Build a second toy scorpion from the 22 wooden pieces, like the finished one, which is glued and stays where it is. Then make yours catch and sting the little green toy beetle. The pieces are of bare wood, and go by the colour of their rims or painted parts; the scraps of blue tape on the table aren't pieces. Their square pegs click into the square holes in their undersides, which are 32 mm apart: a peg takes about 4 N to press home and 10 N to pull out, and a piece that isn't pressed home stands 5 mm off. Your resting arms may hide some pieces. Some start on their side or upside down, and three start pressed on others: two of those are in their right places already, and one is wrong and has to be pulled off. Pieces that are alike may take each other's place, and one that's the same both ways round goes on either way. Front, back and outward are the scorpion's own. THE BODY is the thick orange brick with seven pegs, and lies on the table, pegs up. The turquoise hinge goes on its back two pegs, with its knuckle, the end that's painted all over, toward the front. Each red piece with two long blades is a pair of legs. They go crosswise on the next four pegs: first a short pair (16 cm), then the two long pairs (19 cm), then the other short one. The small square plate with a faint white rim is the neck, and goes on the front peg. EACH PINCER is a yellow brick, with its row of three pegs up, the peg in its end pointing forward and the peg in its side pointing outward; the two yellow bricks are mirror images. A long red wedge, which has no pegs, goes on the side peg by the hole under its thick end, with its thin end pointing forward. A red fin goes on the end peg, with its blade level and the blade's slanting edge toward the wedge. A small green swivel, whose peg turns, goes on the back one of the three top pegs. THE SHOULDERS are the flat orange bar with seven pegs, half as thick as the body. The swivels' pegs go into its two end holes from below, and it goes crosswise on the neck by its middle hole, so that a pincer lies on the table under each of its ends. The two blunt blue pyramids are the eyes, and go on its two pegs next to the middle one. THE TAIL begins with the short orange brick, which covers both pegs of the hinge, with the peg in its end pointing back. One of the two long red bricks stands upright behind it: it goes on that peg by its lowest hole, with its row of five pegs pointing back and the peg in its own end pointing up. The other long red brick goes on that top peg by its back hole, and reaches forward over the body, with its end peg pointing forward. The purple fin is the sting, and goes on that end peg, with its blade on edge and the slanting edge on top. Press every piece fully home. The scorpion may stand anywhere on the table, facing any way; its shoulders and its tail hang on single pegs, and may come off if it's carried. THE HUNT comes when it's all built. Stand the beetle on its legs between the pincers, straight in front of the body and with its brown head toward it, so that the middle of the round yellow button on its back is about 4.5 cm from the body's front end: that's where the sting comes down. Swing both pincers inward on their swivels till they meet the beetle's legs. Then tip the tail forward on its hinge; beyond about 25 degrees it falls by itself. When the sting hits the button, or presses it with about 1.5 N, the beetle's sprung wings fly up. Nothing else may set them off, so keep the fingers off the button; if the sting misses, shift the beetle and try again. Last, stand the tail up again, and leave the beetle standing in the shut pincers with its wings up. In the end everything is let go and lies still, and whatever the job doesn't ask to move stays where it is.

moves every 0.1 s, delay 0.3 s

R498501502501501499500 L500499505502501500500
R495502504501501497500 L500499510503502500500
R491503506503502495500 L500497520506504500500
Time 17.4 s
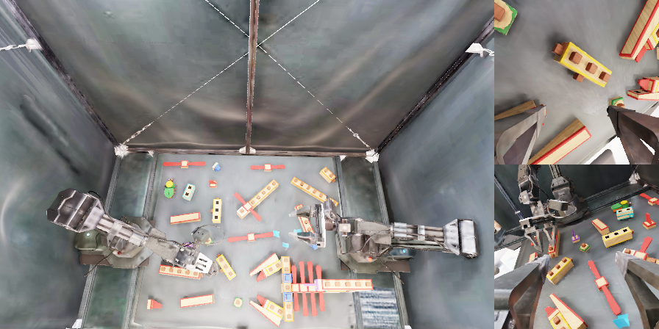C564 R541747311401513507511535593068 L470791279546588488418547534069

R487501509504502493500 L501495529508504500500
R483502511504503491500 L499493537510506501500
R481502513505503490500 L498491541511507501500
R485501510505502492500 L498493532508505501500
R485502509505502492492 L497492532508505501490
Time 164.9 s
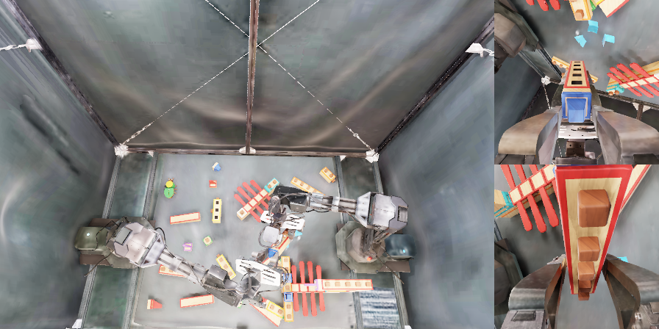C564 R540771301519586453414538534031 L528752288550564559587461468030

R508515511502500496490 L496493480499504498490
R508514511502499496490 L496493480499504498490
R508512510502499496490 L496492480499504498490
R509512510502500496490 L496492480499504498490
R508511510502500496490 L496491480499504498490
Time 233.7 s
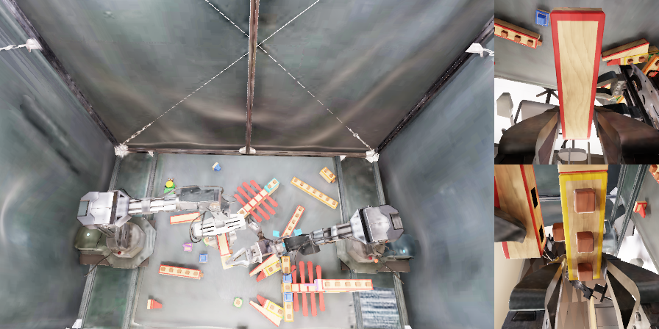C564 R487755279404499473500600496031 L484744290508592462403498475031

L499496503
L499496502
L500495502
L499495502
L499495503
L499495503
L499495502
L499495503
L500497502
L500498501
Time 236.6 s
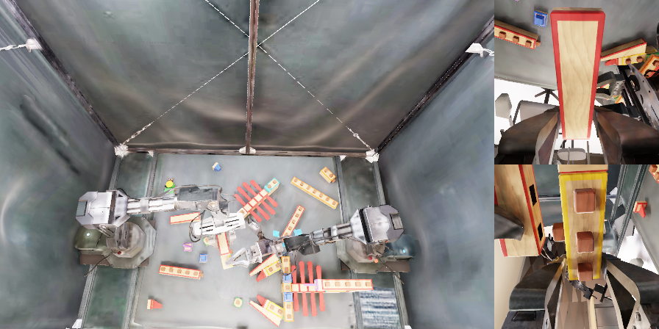C564 R487755279404499473500600496031 L484744291510592462403500475031

L500507498
L500506498
L500507499
L500507498
L501506498
L500506498
L500506499
L500507498
L500507498
L500505498
L500506498
L500507498
L500505498
L500506498
L501506498
L500507498
L500506499
L500507498
L500506499
L500506498
L500505498
L501506498
L500505498
L500506498
L500507498500501503490
L500510498500501504490
L501510498500501503490
L501509498500501503490
L501508498500501503490
L500509498500501503490
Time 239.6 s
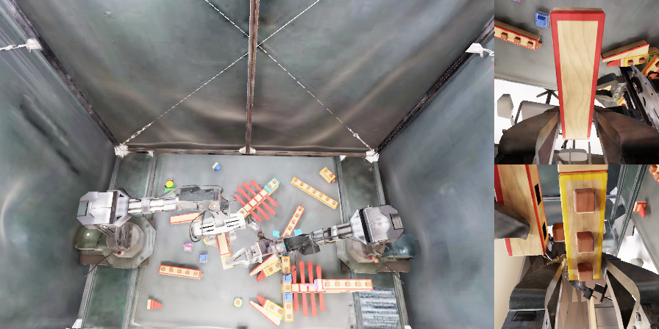C564 R487755279404499473500600496031 L484745291508592462403498476031

L501508498
L501508498
L501508499500501503490
L500508498500501503490
L500509498500502503490
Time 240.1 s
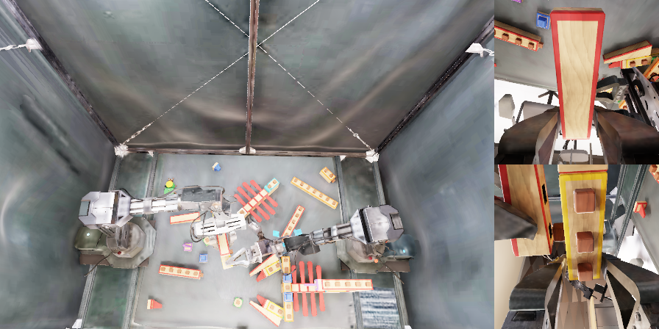C564 R487755279404499473500600496031 L484746291506592462403497476031

L500508499
L500507498
L500507498
L500506498
L501506499
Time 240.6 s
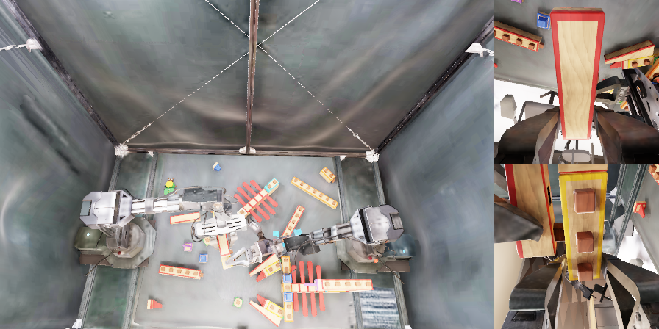C564 R487755279404499473500600497031 L484747291505592462403496477031

L500505498
L500506498
L500506498
L500505499
L500506499
L500505498
L500506498
L501505499
L500505498
L500505499
L500506498
L500506498
L500505499
L500505499
L501505498
L500506499
L500505498
L500505498
L500506498
L500506498
L500506498
R499498500 L500508499
R499496500 L500508499
R499493500500500501490 L500511499502500502490
R498490500 L500514499503500503490
R498488499500500503490 L500516499502500504490
R498486500500500503490 L500517501500500506490
R498484500500500504490 L501518502498500505490
R498483500500500504490 L501518502498500503490
R498482500500500504490 L499517501500501501490
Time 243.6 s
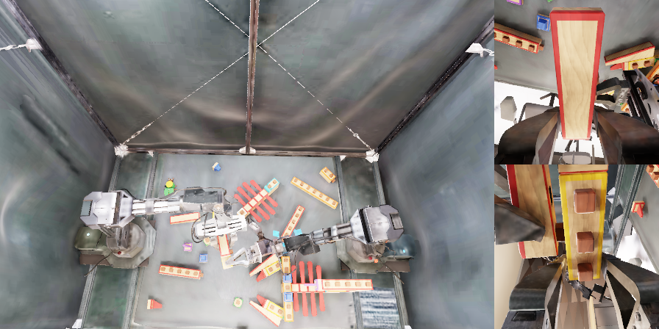C564 R487755279404501473502600496031 L484748291504593462403496478031

R498482500500500505490 L497515500502500500490
R498483501500500505490 L496513499502500502490
R498483500500500505490 L496512498502500505490
R498483501500500504490 L497512498502500505490
R498483500500500504490 L499512500502500505490
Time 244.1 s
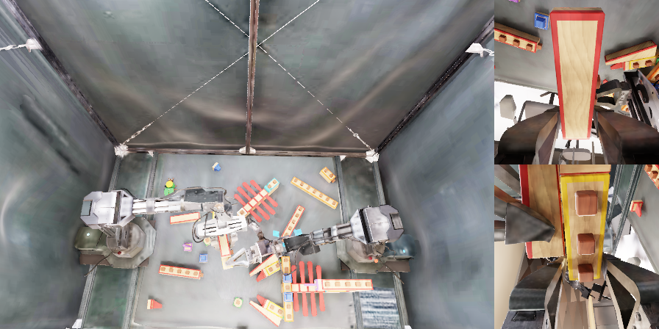C564 R487756279404501472502600496031 L485750291506592460403496478031

R498482502500501504490 L498512500502500505490
R498483501500501504490 L498512500502501505490
R498483501500500504490 L498512500502501504490
R498482501500500505490 L498511499501500504490
R498482500500500505490 L498511499501500504490
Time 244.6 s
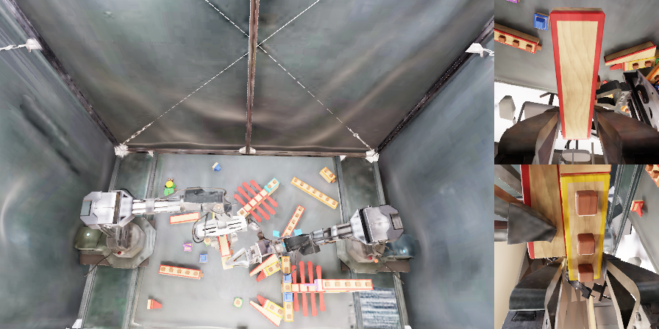C564 R487755279404501472502600496031 L485750291505592461403496478031

R498483501500500504490 L498511499501500504490
R498483501500500504490 L498511499501500504490
R498483501500500504490 L498511499501500504490
R498482501500501504490 L498511499501500504490
R498482500500500505490 L498511500501500504490
R498484501500500504490 L498511500501500504490
R498482500500500505490 L498511500501500504490
R498482501500501505490 L498511499502500503490
R498483501500500504490 L499511499503500501490
R497480501500500505490 L498513499504500501490
R497480501500500505490 L498514499504500501490
R497477502499501506490 L498515501505500502490
R497474502499501506490 L498516501506500503490
R496473502499501506490 L498517502504500506490
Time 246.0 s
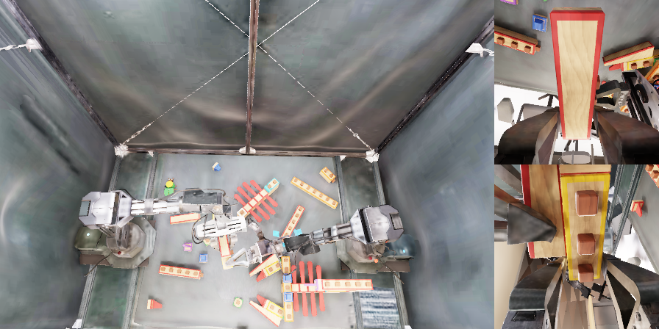C564 R487756279404501472502600497031 L485751291507593463403498478031

R496470501499501507490 L498519504501500509490
R497469501499500508490 L498518502498500506490
R496469501499500508490 L496518500496500503490
R496468502499500508490 L496518499499500501490
R497469502500500508490 L495517498502500500490
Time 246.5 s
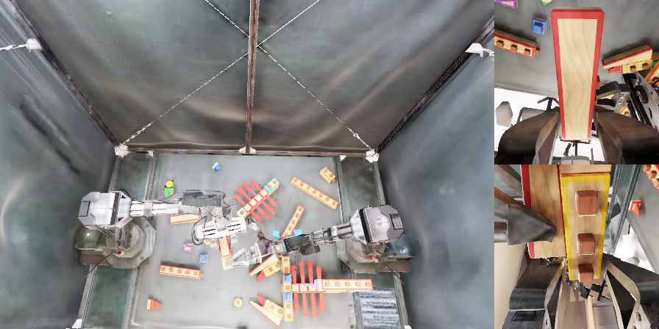C564 R487756279404502472503600497031 L485751291507593465403499478031

R496468502501501509490 L497516500504501503490
R496468503501501509490 L499516501503501506490
R496468502501501509490 L498516502503501507490
R496468502500501508490 L498516501503501506490
R496469503500501508490 L498516500503501506490
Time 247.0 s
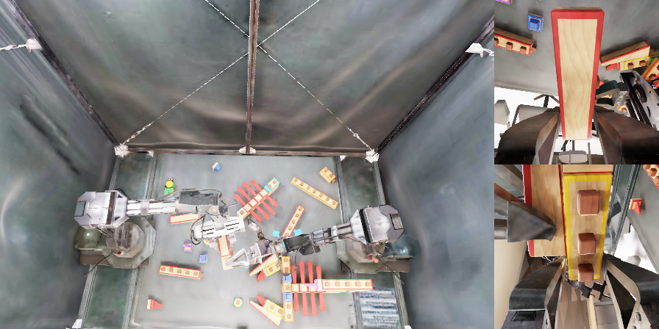C564 R487756279404502472503600496031 L485751291511592463403502477031

R496469501500500508490 L498515500502501505490
R496469501500500508490 L498516500502501505490
R496468502500501509490 L498516500502500505490
R496468502500501509490 L498515500502500505490
R497469501500500508490 L498516500502501505490
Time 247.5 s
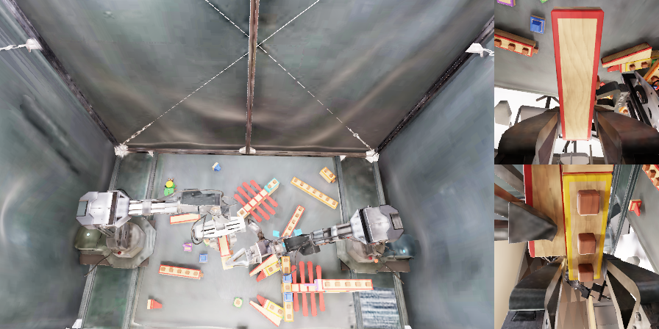C564 R487756279404502472503600496031 L485752291509593464403500477031

R496468501500500508490 L498515500502501505490
R497473501500500507490 L498513500502501504490
R497477501500500506490 L499511500502500503490
R498483502501500505490 L499508499502500503490
R499486502501500505490 L500508499501501503490
R499487501500501504490 L500508499501501503490
R499491502501501503490 L500507499
R499494502 L500506499
R500495502 L501506498501500502490
R500499502501500501490 L501505498
R500502502 L501504497501501501490
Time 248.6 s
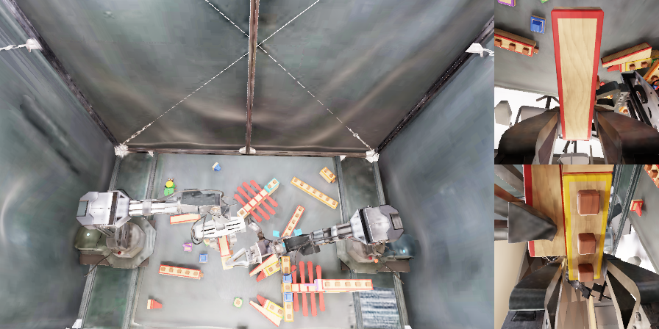C564 R487756279404501472502600496031 L485751291508593464403500477031

R500502502 L500504498
R500505501501501499490 L501503498
R500506502 L501503498
R501507501 L501503497
R501506502 L501503497
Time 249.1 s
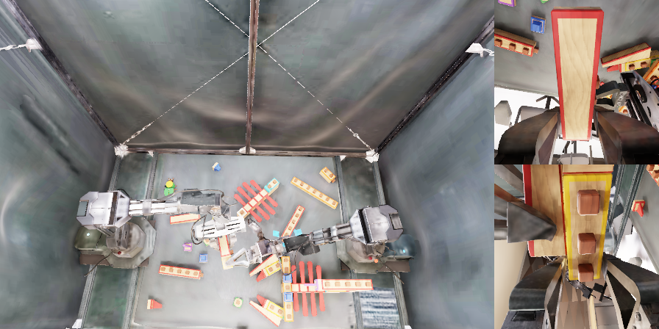C564 R487756279404500472501600496031 L485751291508593464403500477031

R501506501 L501502497
R500505501 L501503497
R500505500 L501503497
R500505500 L501503497
R501506501 L501503497
R500504501 L501503497
R500505501 L501502497
R500504501 L501502496
R500505501 L501502496
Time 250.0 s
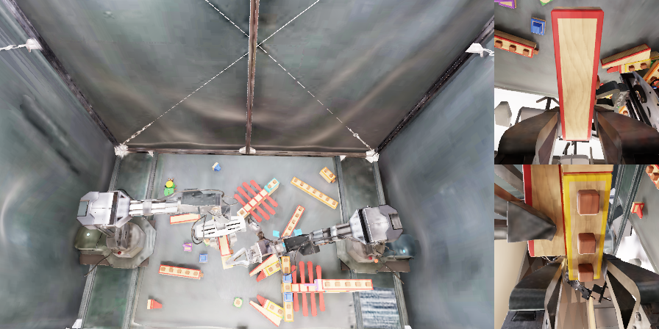C564 R487756279404500473501600497031 L485751291508593465403500477031

R500504501 L501502497
R500504501 L501502497
R501504500 L501501497
R501503501 L501500497
R500502500 L500499497
L500500498
L500500498
L500499498
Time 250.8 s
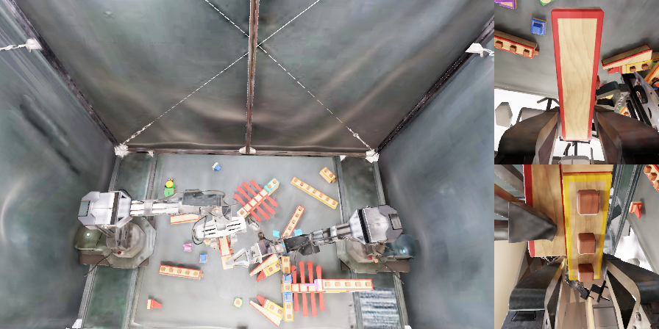C564 R487757279404501473501600497031 L485752291507593465403499478031

L500499498
R500502500 L500500498
L500500498
L500499497
L500500498
L500500497
R501503501500500499490 L501498498499500499490
R501506499 L501497498
R501506500500500498490 L501496497
R501509500 L501496497
R501509500 L501496497
R501509500 L501495497499500498490
R502508500 L501494497
R501508500 L501495497
R501508500500500497490 L502494498
R501508500500500497490 L501494498
R501508500 L501494498
R501508501 L501494498
R501508500 L501494498
R501508500 L501494498
R501502499500499498490 L500497498
R500496499500499500490 L500501499499500500490
R500495500 L499501500
R499493500 L499503501
R500494500 L498502500500500501517
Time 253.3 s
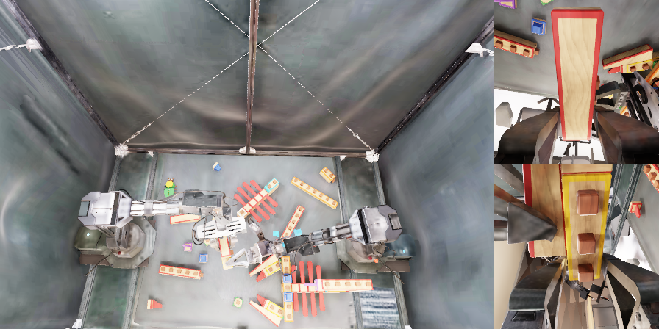C564 R487757279404501473502600497031 L485752291507593465402499478031

R499495501 L498502500500500500517
R499494501 L498502501500500501514
R499492501 L497505502
R499492500499500503490 L497506503
R499491500499500503490 L497506503
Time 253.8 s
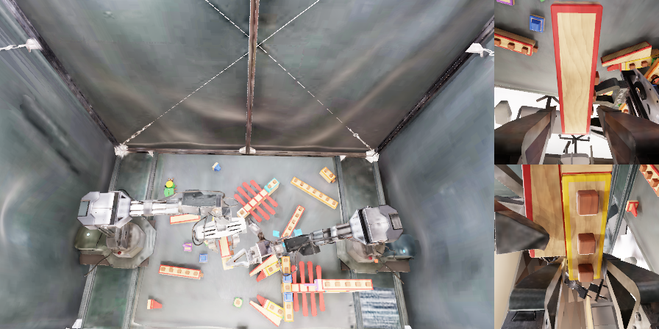C564 R487757279404503473504600498031 L485751290509593464403500478045

R499492500 L497506503
R499493500 L497501503
R500492500 L497497502
R500493500 L498489503
R500494500 L498483504
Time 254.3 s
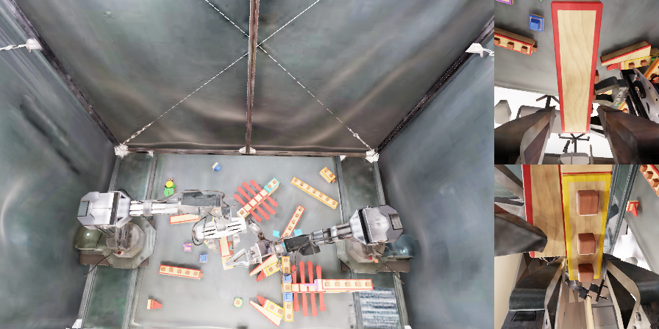C564 R487757279404503473503600497031 L485751290509593464402500478046

R499493502501500502490 L497477505502499503500
R500496502503500501490 L495472506502499503500
R499496504506501501490 L484479514502498504500
R499496505508502501490 L474487521501497504500
R500494505506502501490 L476493522501496503500
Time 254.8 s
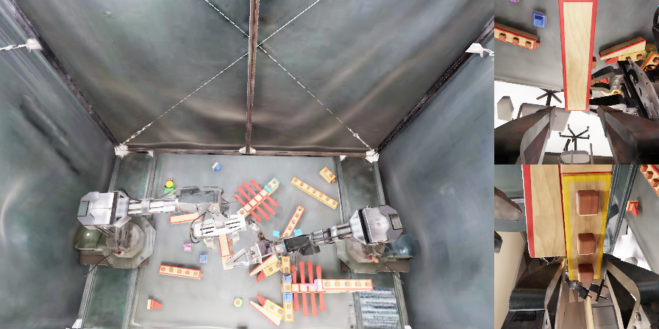C564 R487757279404503473504600498031 L485741290509593464402501478046

R500493507508502500490 L470501523501495504500
R501493509511502500490 L465508522501496505500
R501490507509501502490 L471509518501497504500
R501490509511502501490 L471511517501496504500
R502492512516502500490 L467513516501496504500
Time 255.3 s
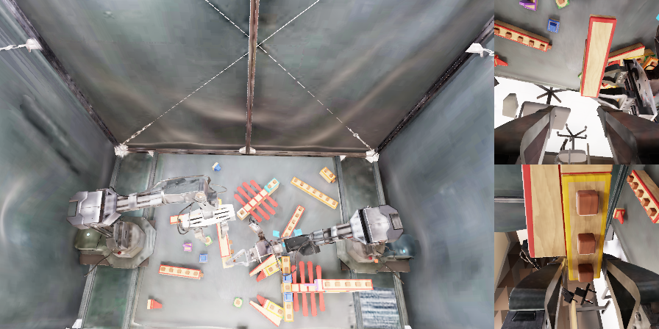C564 R487761280404510475508599509031 L475734296510593465403500474046

R504494516519502498490 L465516516501495504500
R505496517520502497490 L466518516500496504500
R506498516520501495490 L472524513500496504500
R506498516520500495490 L478528510500497505500
R507500516520500494490 L485529507500498505500
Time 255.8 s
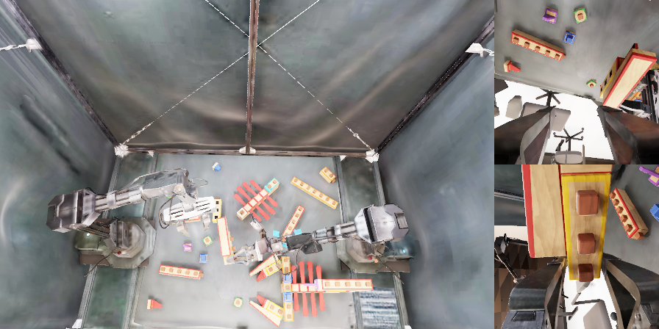C564 R488763285404520481513594531031 L462735301511593465405500469046

R507500517520499494490 L491530506500499505500
R508500515519498494490 L495529506501499504500
R508499515519498494490 L497527505500499504500
R508499515519497493490 L497523505500499504500
R508499515518496493490 L496520505500499505500
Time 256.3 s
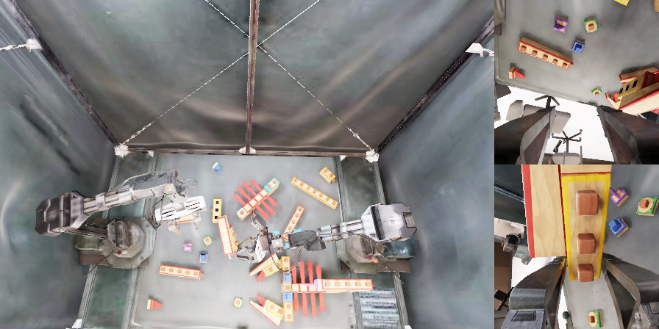C564 R492769291408538489524577559031 L455742303512593465406500467046

R507498515518495493490 L497516505500499505500
R506496516518495493490 L496513504500500504500
R507495515517494493490 L496512504500500504500
R508495514517494492490 L496511504500500504500
R507494513517492492490 L496511505500500505500
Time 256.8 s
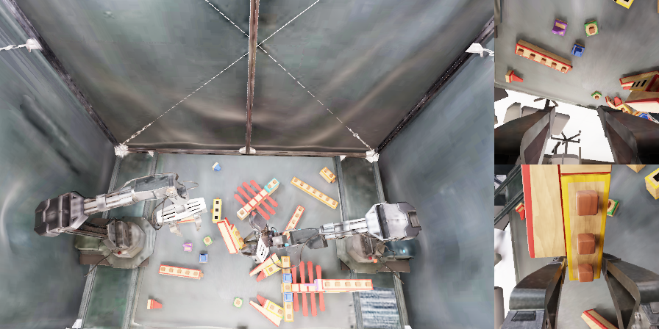C564 R497775296417555496530552580031 L455746303512593466406500466046

R506495513516492491490 L497511505501500505500
R506495513513492491490 L497511505500499505500
R507494513512492490490 L497511505500499505500
R506494512512491490490 L497511504500500505500
R505494511512491490490 L497511504500499505500
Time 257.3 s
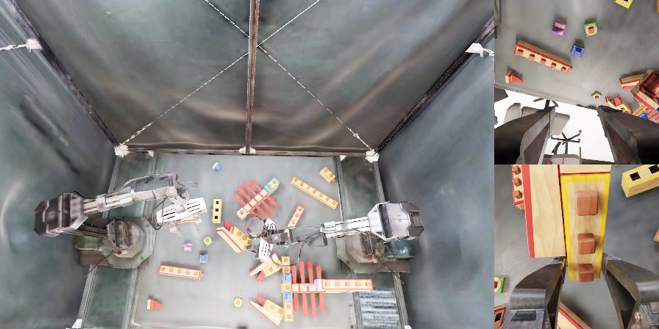C564 R503780301429570502525522594031 L455746303513593466406501466046

R505496510511490490490 L497511504500499505500
R505497510511489490490 L497511504500500505500
R503499511510489489490 L497511504500500505500
R502500510509489488490 L496510504500500505500
R500500510508488488490 L497511504500499505500
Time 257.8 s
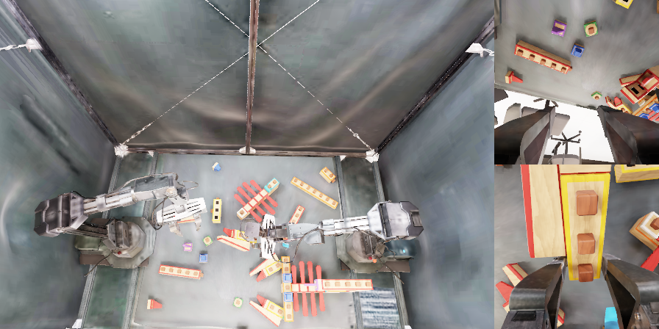C564 R508783305444583506509499600031 L455746303513593466406501466046

R501502509507488487490 L497511504500499505500
R499500509506488488490 L497511504500499504500
R498501508506488488490 L497511504500499505500
R497500507505487488490 L497511504500500505500
R497500507504487488490 L497510504500500505500
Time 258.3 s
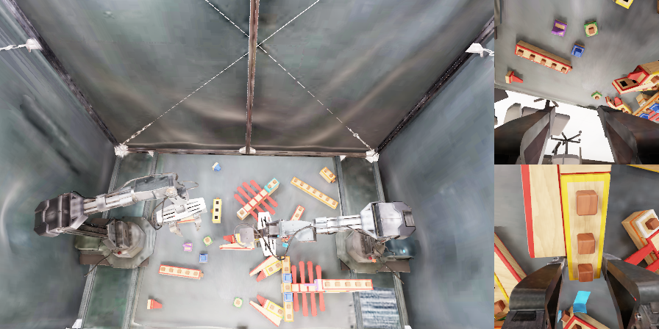C564 R512786308462592508485485598031 L455746303513593466406500466046

R497499507503487488490 L497511504500499505500
R497498507502488489490 L497510504500499505500
R497498506501488490490 L497511504500499505500
R498497505501489491490 L497510504500500504500
R498497504500490492490 L497511504500500505500
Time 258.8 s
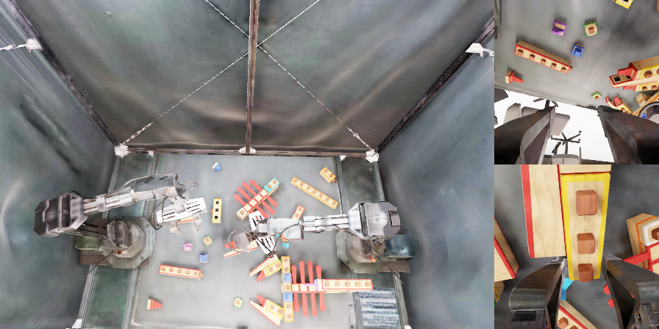C564 R513790310482598508459485590031 L455746303513593466406501466046

R498497505500491493490 L497511504500499505500
R498499504499492494490 L497511504500499505500
R498500505499493494490 L497510504500499505500
R498505506499494496490 L497510504500500505500
R499509506499495497490 L497510504500500505500
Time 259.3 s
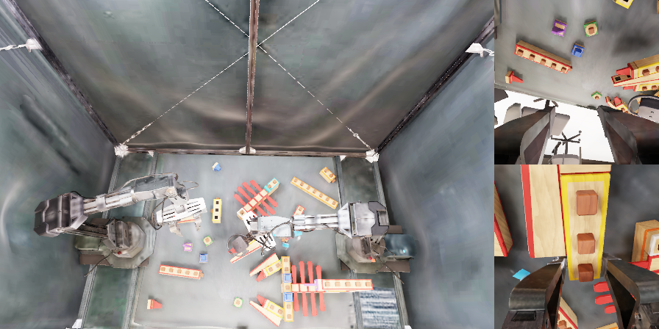C564 R515792311497600507440493580031 L455746303513593466406501466046

R498506506 L497511504500499505500
R496505505 L498511504500499504500
R497506504 L497511504500500504500
R498507505 L497510504500500505500
R499504504 L497511504500500505500
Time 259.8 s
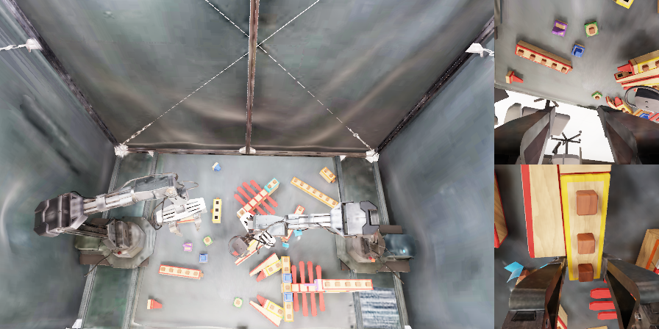C564 R516797313504600505432499574031 L455746303513593466406500466046

R499503503 L498510504500499504500
R500504503 L498510504500499504500
R500505504 L497511504500499505500
R499502504 L497511504500499505500
R500501504 L497510504500500505500
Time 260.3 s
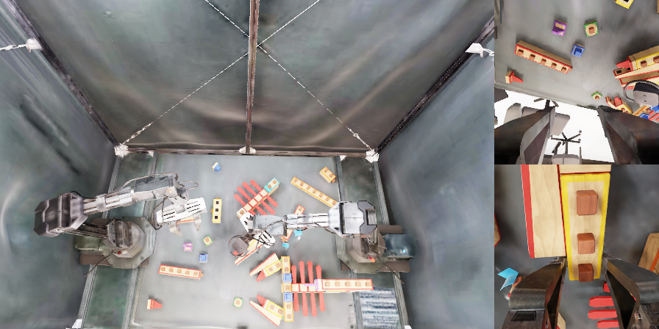C564 R516800313504600505432499574031 L455746303513593466406500466046

R499501504 L497510504500500505500
R499500503 L497511505500499505500
R498498502 L497511504500499505500
R498497503 L497511504500500505500
R498497502 L498511504500499504500
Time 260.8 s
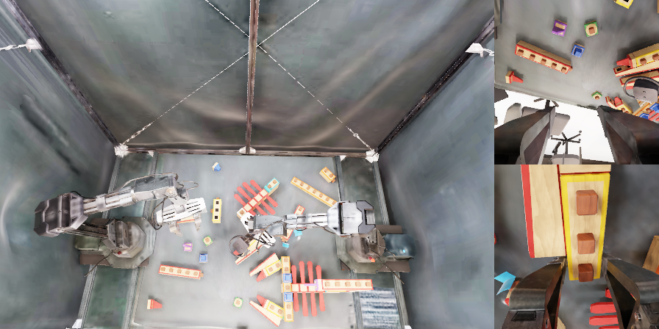C564 R516803314504600505432499574031 L455746303513593466406500466046

R498497503 L498510504500499504500
R498497503 L497510504500500505500
R498496502 L497511505500500505500
R498496503 L497510504500500505500
R498496503 L497511504500499505500
R498496502 L497511505500499505500
R498496502 L498510504500499504500
R498496502 L497510505500499505500
R498496502 L497511505500499505500
R499497501 L497510505500499505500
R499497500 L497511504500500505500
R498496501 L498511504500500505500
R499496501 L497511505500499505500
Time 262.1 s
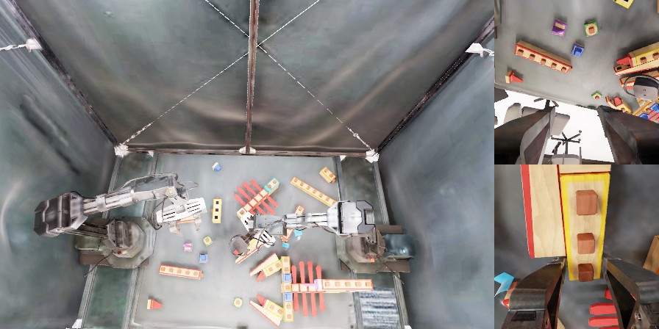C564 R516803314504600505433499574031 L455746303513593466406500466046

R499497501 L498511505500499504500
R498497501 L497511505500499505500
R498497500 L497511504500499505500
R498497500 L497510504500499505500
R498497501 L497511504500500505500
R498497500 L497510504500500505500
R499497501 L497511504500499505500
R498496501 L498511504500499504500
R498499504 L498510504500500504500
R499501507 L497510504500500505500
R500503509 L497511505500499505500
R500504509 L498510504500499504500
R501506506 L498510504500499504500
R501508503 L497511505500499505500
R501508501 L497510504500500505500
R501508501 L497510504500500505500
R502507501 L497511505501499505500
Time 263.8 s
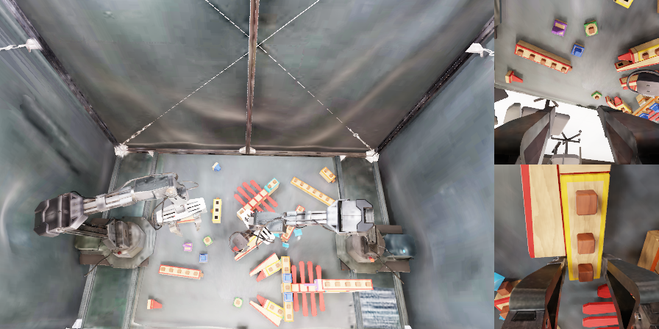C564 R516804317502600505433497575031 L455746303513593466406500466046

R501506500 L497511505501499505500
R501505501500499499518 L498510504500500504500
R502504501500500499518 L497510504500500504500
R502503501500500499516 L498510504500499504500
R502503501 L498511504500499505500
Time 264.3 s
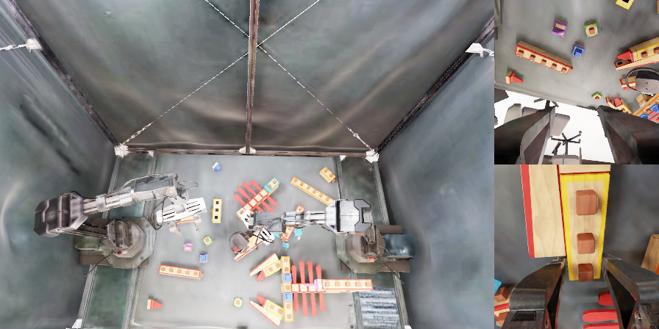C564 R516806317502600505433498574031 L455747303512593466406500466046

R501502501 L497511504500499505500
R501502500 L497510504500500504500
R501502501 L497510504500500505500
R502503501 L500512507500500505500
R501502501 L503515510500501505500
R501502500 L509519516501503504500
R501503500 L514520521501504504500
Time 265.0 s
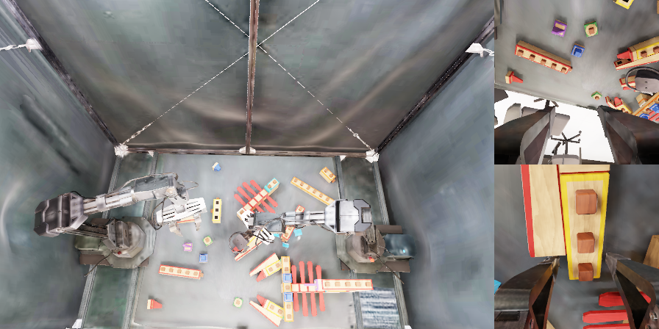C564 R516806318502600505433498574047 L455747303512593466406500466046

R502503501 L518523528501506503500
R501502501 L521526533501506503500
R501502500 L513521526500504503500
R501502501 L512522526500504503505
R501502500 L513525529500506502505
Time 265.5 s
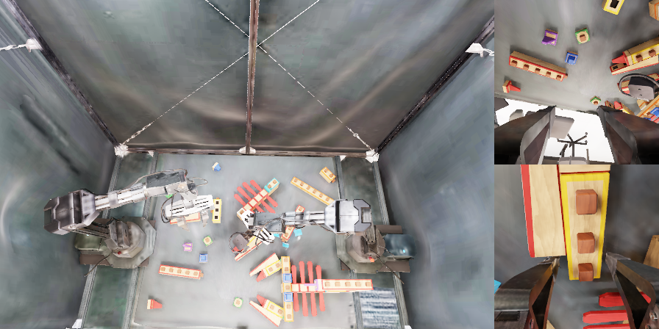C564 R516806318502600505433498574047 L461752309510593465404500474046

R501502501 L514527530500506502500
L511529532500506503500
L510531534500506503500
L508530532499505503500
L506532533499505503506
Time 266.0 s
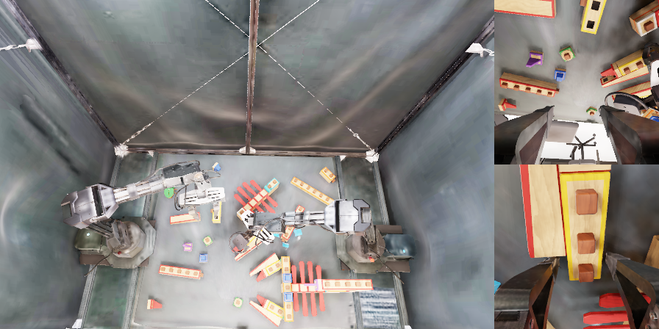C564 R516807318503600505433498574047 L468759320507593465402501483051

L504533533499506503506
L502529527499505503500
L500530528499505503500
L499533529499505502500
L497526522499503502500
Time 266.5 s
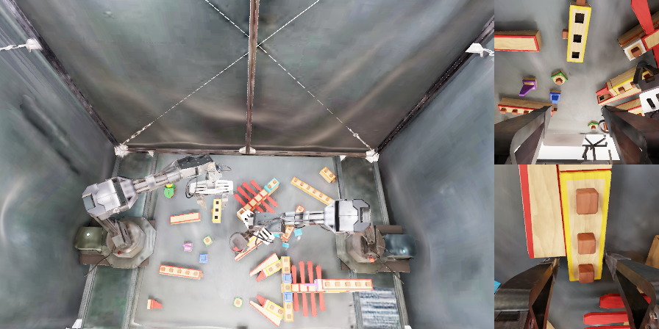C564 R516807318503600505433498575047 L473770332504593463400501492056

L496526521499503502500
L496529520499504503500
L495524515499503503500
L495525513499502503500
L494525511
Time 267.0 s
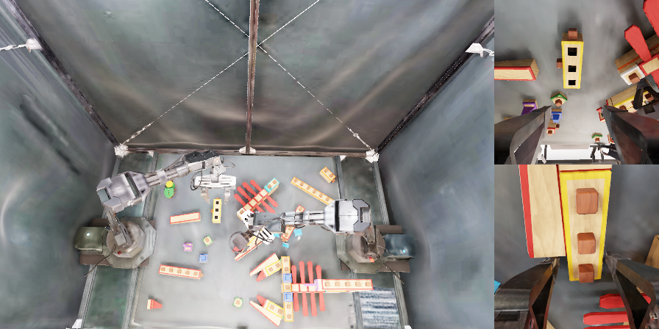C564 R516807318503600505433498574047 L474780341502592462400502499056

L494522509
L493521506
L492521504499501503500
L491520502499501503500
L491518502498500503500
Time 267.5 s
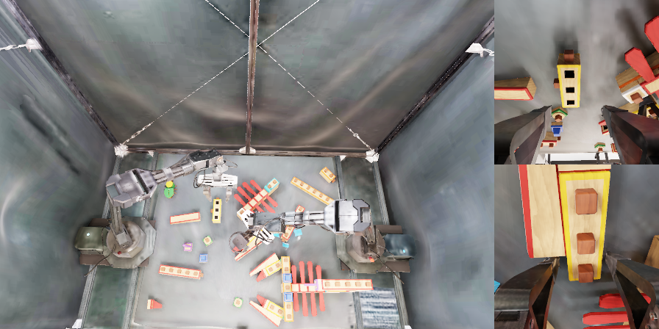C564 R516807318503600505433498574047 L475787345501592462400502502056

L490516501498500504500
L490517501498500504500
L490518500499500504500
L490515500499500503500
L490514501499500503500
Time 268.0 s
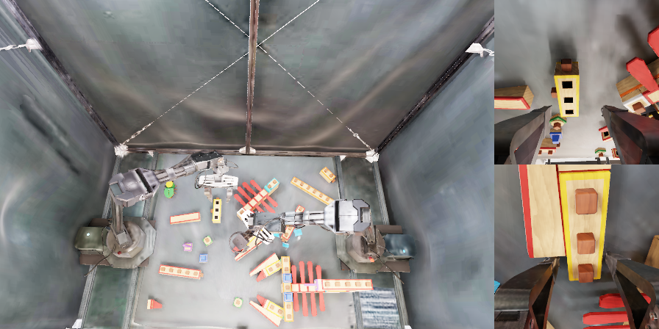C564 R516807318503600505433498574047 L476791345502592461400503502056

L490514500499501504500
L490513500498500504500
L490511500498500504500
L490509500499500503500
L490509501499500503500
